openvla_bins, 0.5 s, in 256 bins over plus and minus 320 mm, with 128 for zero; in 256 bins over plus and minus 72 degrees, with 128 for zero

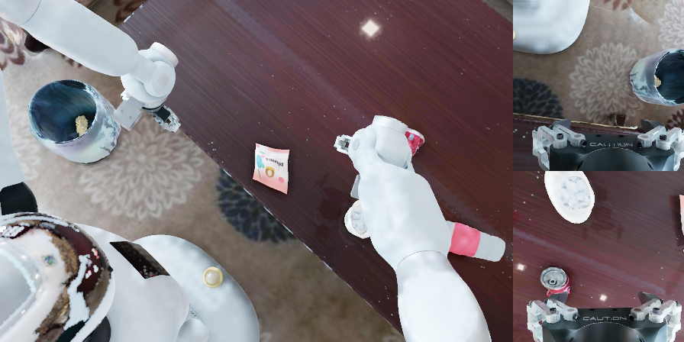R 246 -41 1185, 11 -4 99, -94 -34 9, 100. L -250 -126 1256, -17 17 97, -82 -57 -5, 100. Camera 1765, 0 -24 -97

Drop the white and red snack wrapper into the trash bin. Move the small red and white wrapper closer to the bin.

160 125 136 131 131 136 255 181 149 117 135 134 100 255
